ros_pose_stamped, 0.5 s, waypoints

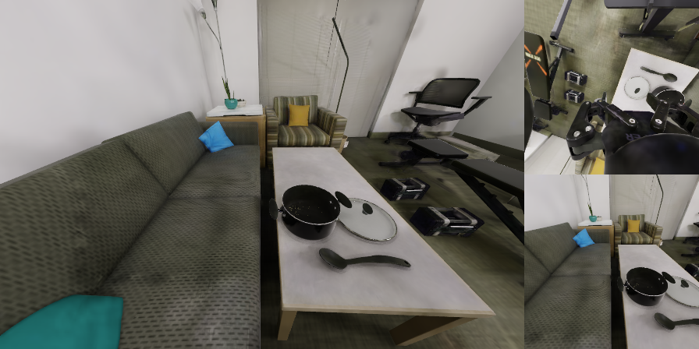R 443 -168 551, 5 -18 -98, -7 98 -18, 89. Camera 273 466 526, 83 -13 -54, -17 -99 -1
pose: {position: {x: 0.4434, y: -0.1679, z: 0.5510}, orientation: {x: -0.037, y: 0.995, z: -0.091, w: 0.024}}
gripper: {position: 0.0888}

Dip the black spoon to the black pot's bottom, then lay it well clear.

pose: {position: {x: 0.4470, y: -0.0787, z: 0.3601}, orientation: {x: -0.315, y: 0.949, z: -0.001, w: 0.035}}
